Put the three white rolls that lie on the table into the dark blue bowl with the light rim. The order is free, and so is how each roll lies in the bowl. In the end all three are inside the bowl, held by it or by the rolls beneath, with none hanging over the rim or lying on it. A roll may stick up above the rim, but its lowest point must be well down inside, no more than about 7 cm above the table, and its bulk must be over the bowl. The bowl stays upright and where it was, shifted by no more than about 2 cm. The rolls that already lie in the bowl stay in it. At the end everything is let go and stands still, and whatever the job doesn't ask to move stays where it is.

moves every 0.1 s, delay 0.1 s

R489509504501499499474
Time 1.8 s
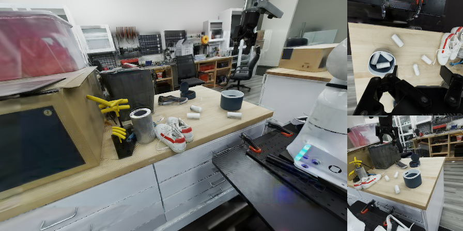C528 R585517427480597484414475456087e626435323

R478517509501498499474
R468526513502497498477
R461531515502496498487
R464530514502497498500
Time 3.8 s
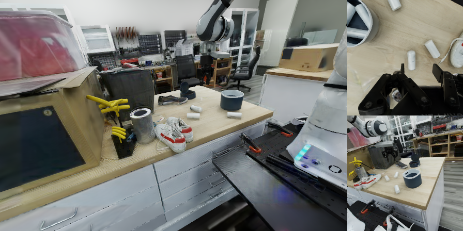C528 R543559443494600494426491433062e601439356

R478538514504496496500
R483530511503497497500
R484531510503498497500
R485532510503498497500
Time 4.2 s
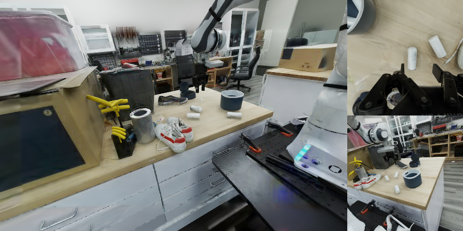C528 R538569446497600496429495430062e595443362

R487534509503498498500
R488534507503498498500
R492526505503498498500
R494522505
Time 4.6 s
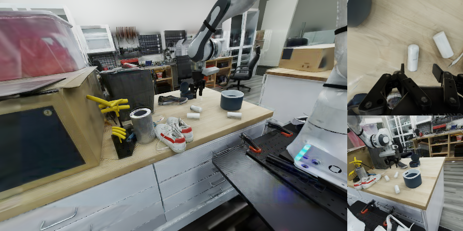C528 R534579448499600498431498428062e590447367

R495517504
R496515503
R497512503
R498511502
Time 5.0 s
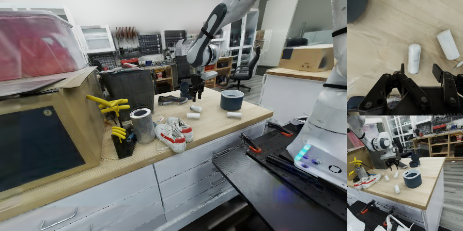C528 R533584449500600499431499427062e587450370

R498510502
R498510501
R498511501
R498510500
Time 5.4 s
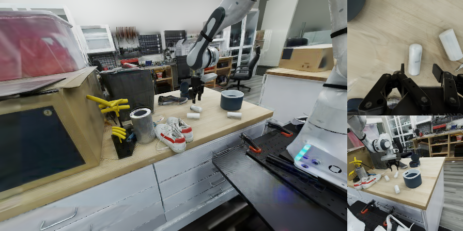C528 R533587449500600499431499427062e586451371

R498508500
R498505500
R498502501
hold
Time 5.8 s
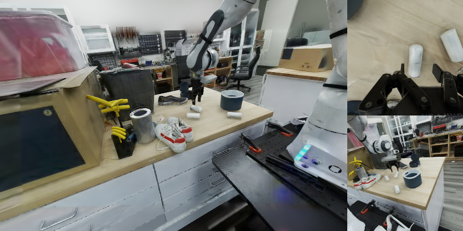C528 R533589449500600499431499427062e585452372

hold
hold
hold
hold
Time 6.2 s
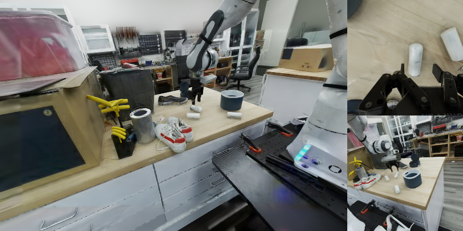C528 R532589449500600500431500427062e585452372

hold
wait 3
R501509500
R500517501
R500517501
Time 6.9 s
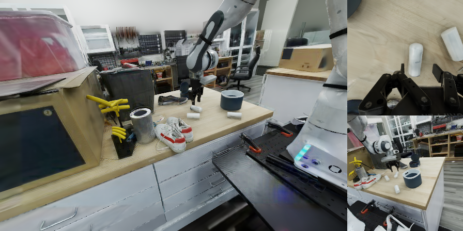C528 R532590449500600500431500428062e585453373

R500519500
R500517501
R499514501
R499510501
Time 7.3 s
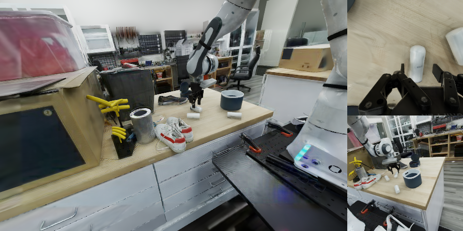C528 R533595449500600500431500428062e583455375

R498509502
R498508502
R498509502
R498510502
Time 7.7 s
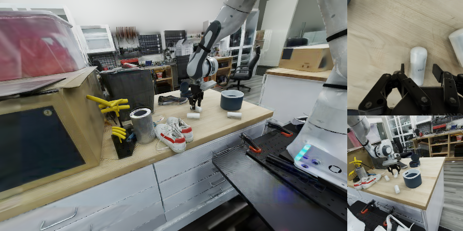C528 R533598449501600500431501427062e582456376

R498508502
R498505502
R498502502
R498500502
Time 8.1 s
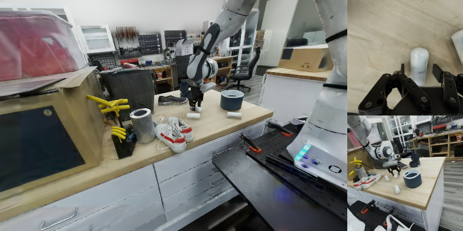C528 R533601449501600500431501427062e581458377

R498500502
hold
hold
hold
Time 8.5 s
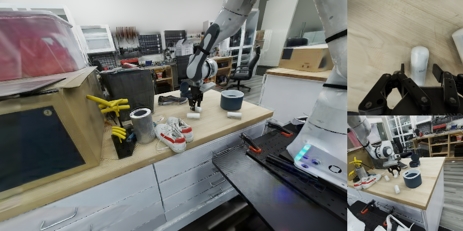C528 R532600450500600501431501427062e581458377

hold
hold
hold
hold
R501499499499500500460
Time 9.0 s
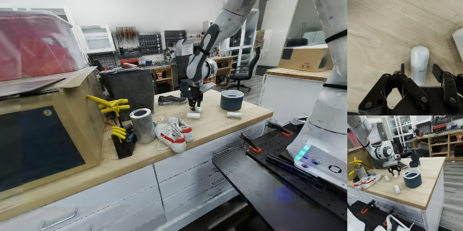C528 R532601450500600501431501428062e581458377

R501499499499500500460
R501499499499500500460
R501499499499499500460
R501499499499499500461
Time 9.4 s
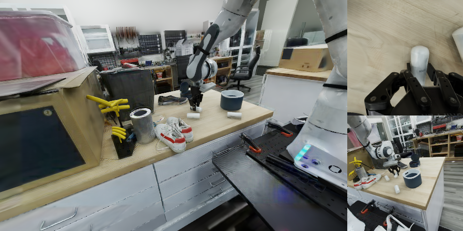C528 R532601450500600500431500428034e581458378

R501499499500499500471
R501499499500500500471
R501499499500500500471
hold
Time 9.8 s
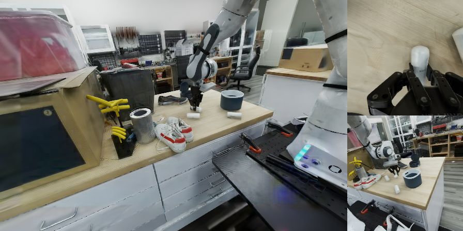C528 R532601450500600500431500428029e582458377

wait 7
R501485499
R501470499
R503451499500496500490
R506438499500492500490
R518434500501487500490
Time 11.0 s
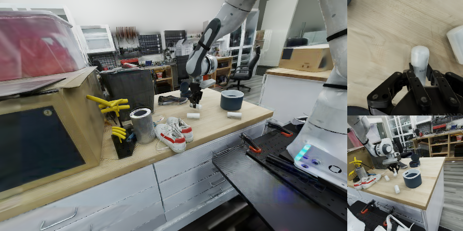C528 R532593450500600499432499426029e584455375

R530436500501483499490
R541450499501482499490
R547464499501481499490
R546476499501483499490
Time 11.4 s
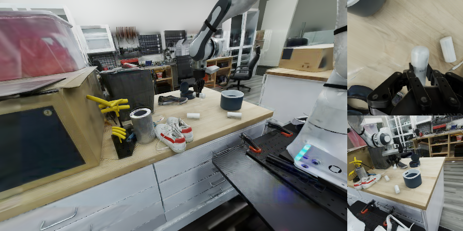C528 R538575451499600499445498417029e592447367

R547484499502483499490
R547489500502482498490
R544491500502483498490
R546493501502482498490
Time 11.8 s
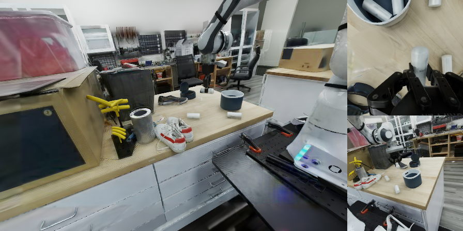C528 R552570452499600498461498408029e599442363

R548494502502482499490
R546495503502483499490
R547496503502484499490
R548496504502483499490
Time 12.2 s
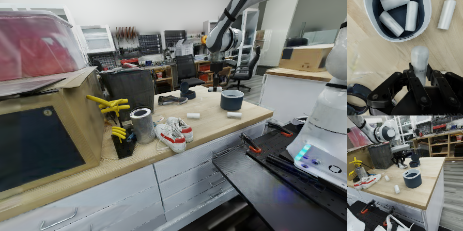C528 R565569452499600498477497403029e603440361

R537497503503487499490
R537497504503488499490
R537497504503488499490
R538499506503488499490
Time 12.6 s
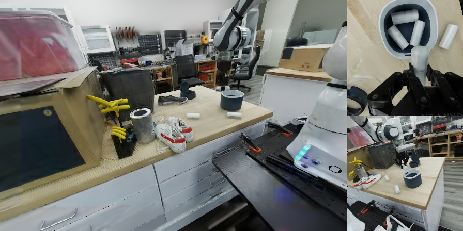C528 R577569452499600497491497400029e607439359

R537500506503489499490
R528500506503492499490
R523501506504494499490
R519502506504495499490
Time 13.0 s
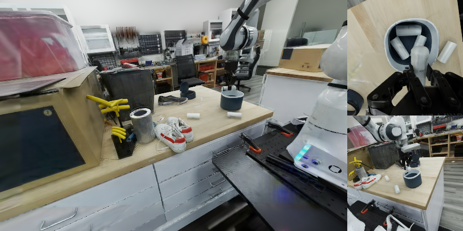C528 R587569452499600496501496400029e609439358

R518503507504496499490
R515502507504497499490
R513503508504498499490
R511504508504499499490
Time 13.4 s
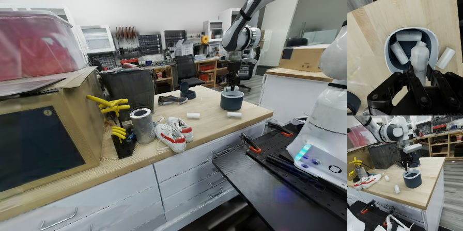C528 R591571452499600496505496400029e610439358

R511505508504499499490
R511506509504499499490
R511506509504499499490
R509505510504500499490
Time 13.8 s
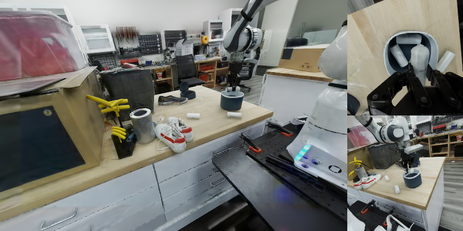C528 R593572452499600496506496400029e610439358

R507504510504500499490
R505503510504500499490
R504503510504500499490
R504503510504500499490
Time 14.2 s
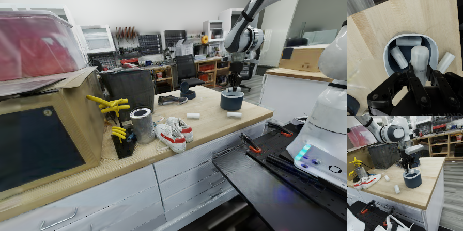C528 R594572452499600496506496400029e611439358

R504503510504500499490
R503503508503500499490
R502502505
R501501503
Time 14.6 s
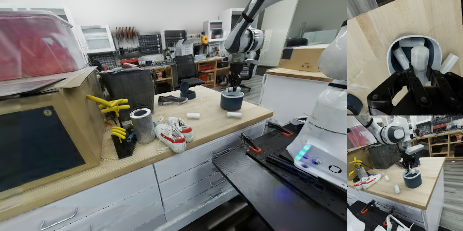C528 R595573454499600499506499400029e611439359

hold
hold
hold
hold
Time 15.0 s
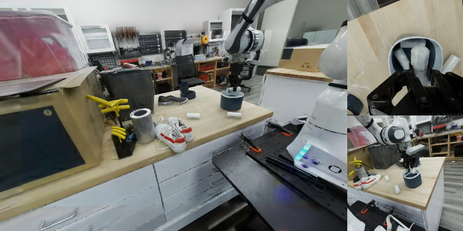C528 R595573454500600500506500400029e610439359

R499502501
R499505501
R499506501
R499509502
R499510502
R499509502
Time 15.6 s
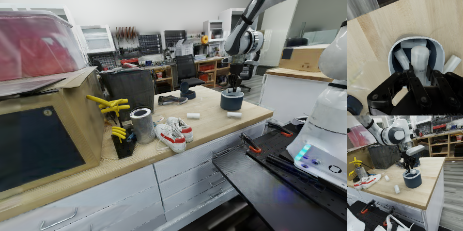C528 R595574455500600500506500400029e610439360

R499509502
R499509502
R498508502
R498509502
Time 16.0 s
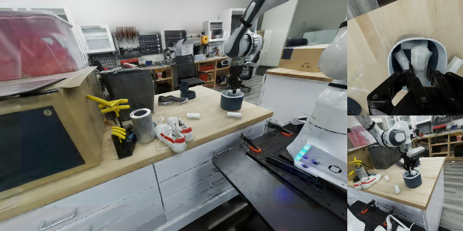C528 R595577455501600500506500400029e609440362

R498509502
R498508502
R498509501
R497509501
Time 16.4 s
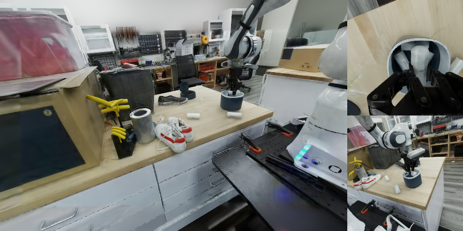C528 R596579455501600500506500400029e609441364

R497509501
R497509501
R497510501
R497509501
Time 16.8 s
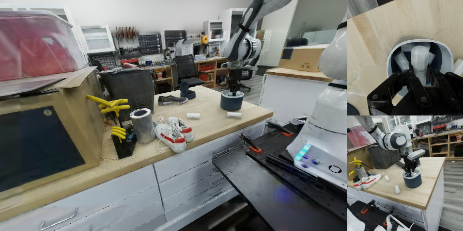C528 R596582455501600500507500400029e608442365

R496509501
R496510501
R496509500
R496509500
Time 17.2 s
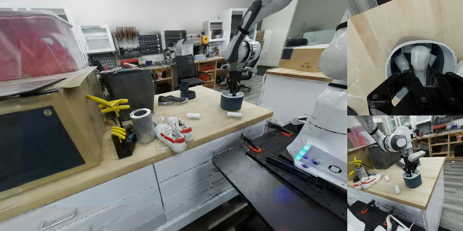C528 R596584455502600500507500400029e608443367

R495509500
R495508500
R495509500
R495510500
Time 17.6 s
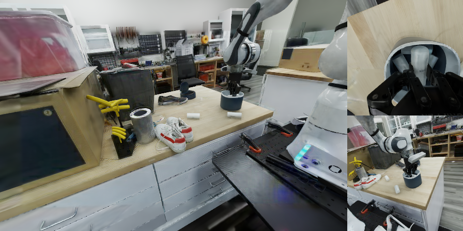C528 R596587455502600500506500400029e607444369

R495509500
R495510500
R494510500
R494509500
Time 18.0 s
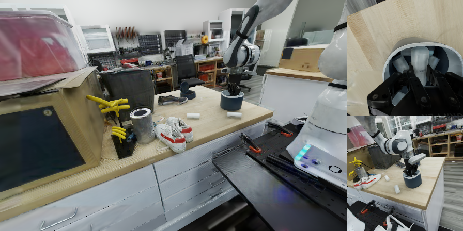C528 R596589455502600500506500400029e607444370

R494507500
R494504500
R494502501
R494501501
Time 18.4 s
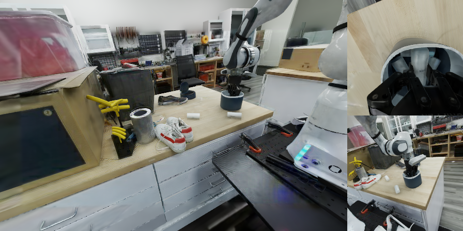C528 R597591455502600500506500400029e606445371

R494501501
R494501501
R495501501
R497501501
